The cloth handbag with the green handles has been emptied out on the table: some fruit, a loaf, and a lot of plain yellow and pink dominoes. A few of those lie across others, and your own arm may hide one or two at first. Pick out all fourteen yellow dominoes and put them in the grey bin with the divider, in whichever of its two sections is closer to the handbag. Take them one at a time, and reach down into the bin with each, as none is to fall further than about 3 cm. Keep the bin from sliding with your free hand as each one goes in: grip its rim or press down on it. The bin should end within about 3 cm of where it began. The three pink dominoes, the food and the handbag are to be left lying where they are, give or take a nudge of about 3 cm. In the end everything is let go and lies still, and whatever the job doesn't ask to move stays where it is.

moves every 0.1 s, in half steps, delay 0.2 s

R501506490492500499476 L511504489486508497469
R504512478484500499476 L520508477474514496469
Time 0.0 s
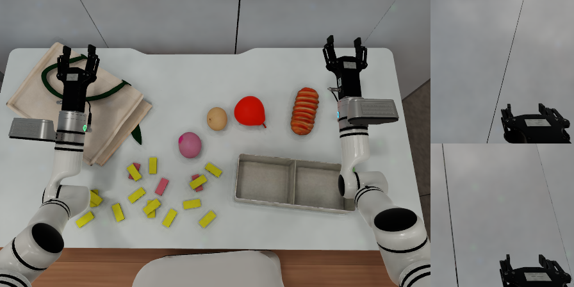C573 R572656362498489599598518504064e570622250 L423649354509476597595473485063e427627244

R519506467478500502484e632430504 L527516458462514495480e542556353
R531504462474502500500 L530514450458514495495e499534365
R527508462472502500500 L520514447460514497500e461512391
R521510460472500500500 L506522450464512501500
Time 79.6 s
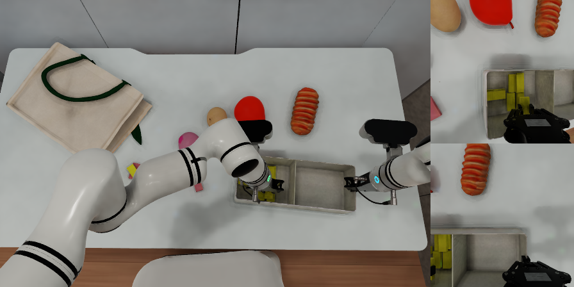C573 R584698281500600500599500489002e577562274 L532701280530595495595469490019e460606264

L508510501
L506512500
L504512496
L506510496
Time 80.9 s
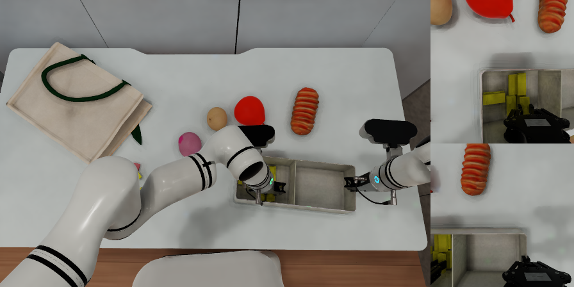C573 R584698281500600500599500489002e577562274 L534706280530595495595469490020e465606262

L498498500
L488482505
L484466503502504500500
L461444509504510502500e450458544
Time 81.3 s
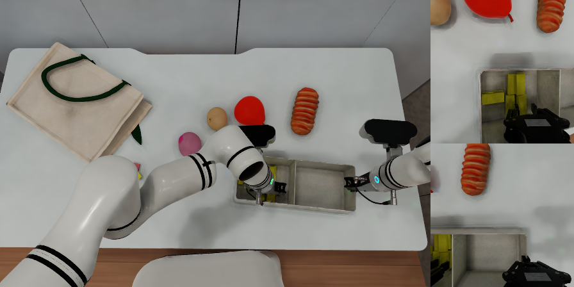C573 R584698281500600500599500489002e577562274 L534704279531595494595469490032e462604264

L443430512504512506500e440444549
L426432516504512506500
L421442514504514504500
L417464509504512506500
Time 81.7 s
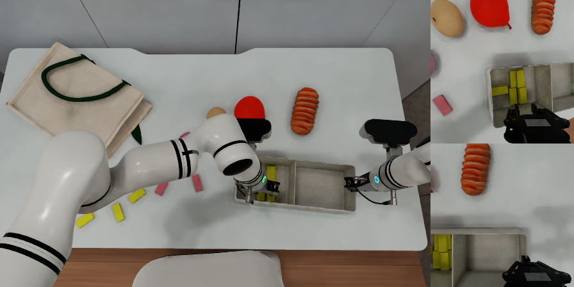C573 R584698281500600500599500489002e577562274 L527694279528596494594471483032e454598270

L421478510504512506500
L421492504504514506500
L422498502504512506500
L420506500504512506500
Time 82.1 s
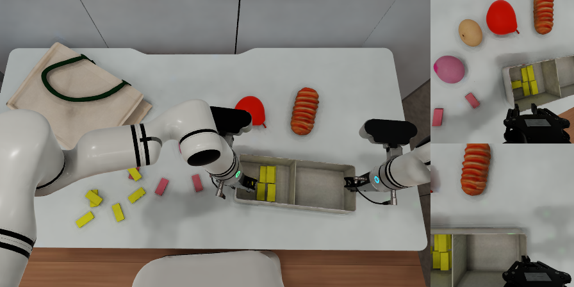C573 R584698281500600500599500489002e577562274 L512687280524597493593475472032e441593274

L420510502504514506500
L422514502504514506500
L424516500504512506500
L424520498502512506500
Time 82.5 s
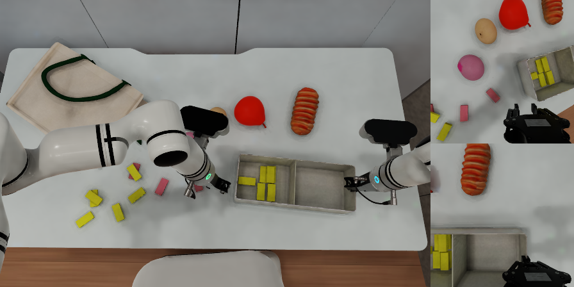C573 R584698281500600500599500489002e577562274 L495688280519598494590480460032e429592274

L426522498502514506500e451512482
L426522498504512506500e451514480
L426524496502512504500
L424524496502514506500
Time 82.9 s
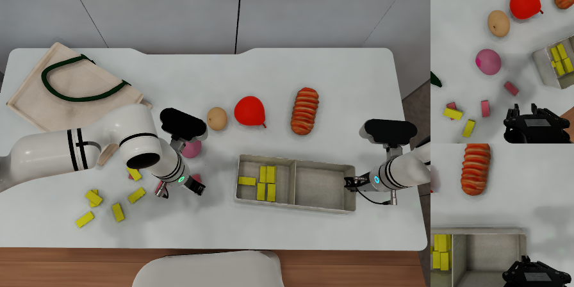C573 R584698281500600500599500489002e577562274 L482692280515599494586484452032e421592272

L426524496504512506500
L430522496504512504500
L426522496502512506500
L428524496502512506500
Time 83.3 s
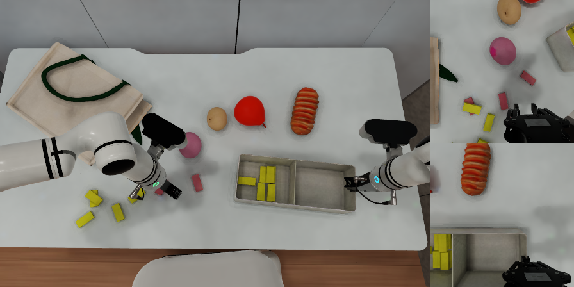C573 R584698281500600500599500489002e577562274 L468696280511599495581488443032e413593268

L436522497504512504500
L458514497502508504500
L466512497502508504500
L466512497502510504500e483508485
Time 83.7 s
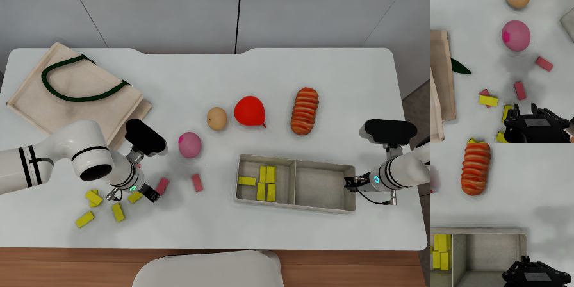C573 R584698281500600500599500489002e577562274 L455701280507600496576492435032e406593264

L470510496500508504500e485508487
L476508496500508502500
L478508498502508502500
L478510496502508504500
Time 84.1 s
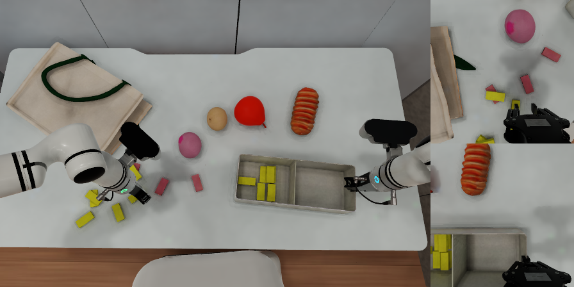C573 R584698281500600500599500489002e577562274 L450703280505600497571495430032e404594262

L484508495502510504500
L488508497502510504500
L490508495502510502500
L492510495502508502500
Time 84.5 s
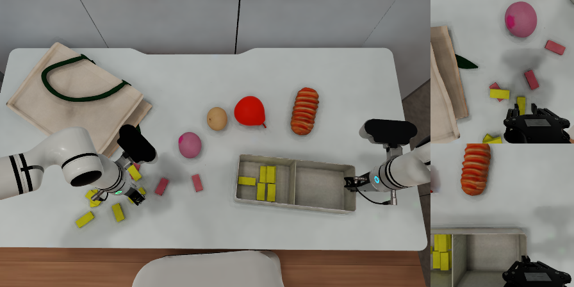C573 R584698281500600500599500489002e577562274 L446704280502600498567498426032e403594262

L494512496500506502500
L498508496
L500504496e498512494
L502502496e496510494
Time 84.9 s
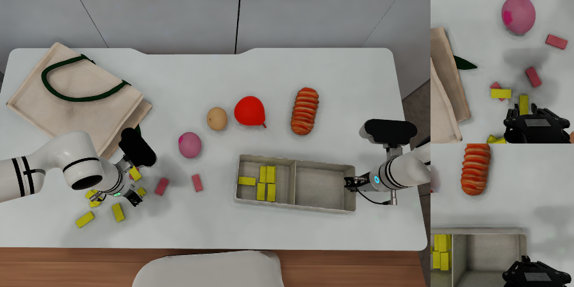C573 R584698281500600500599500489002e577562274 L444706280500600500563500422032e403595261

L500502494
L500500496
hold
hold
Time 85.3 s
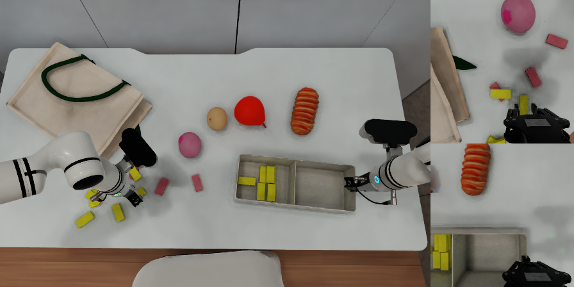C573 R584698281500600500599500489002e577562274 L444707280500600499563499422032e403596261

L500506496
L500512496
L500514496
L500514498
L500514500
L500516500
L500510500
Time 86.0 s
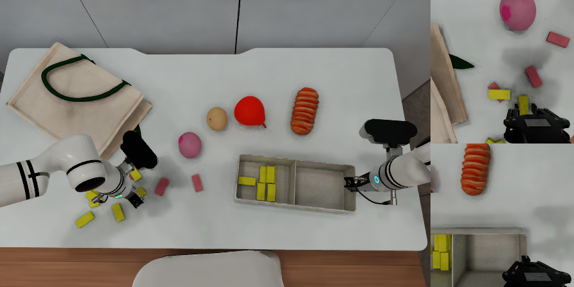C573 R584698281500600500599500489002e577562274 L444709279500600499563499422032e404597260

L500504498e499510492
Le496508494
hold
hold
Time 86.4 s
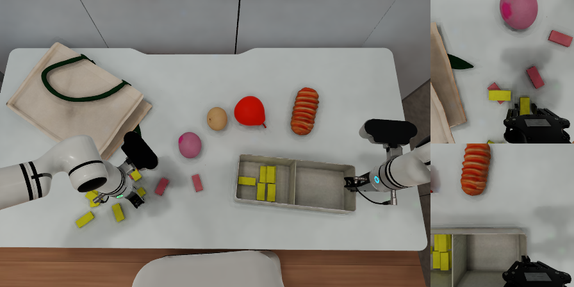C573 R584698281500600500599500489002e577562274 L444711279500600499563499422032e404599260

hold
L502500500502502500468
L502500500502502500468
L500500498500500500480
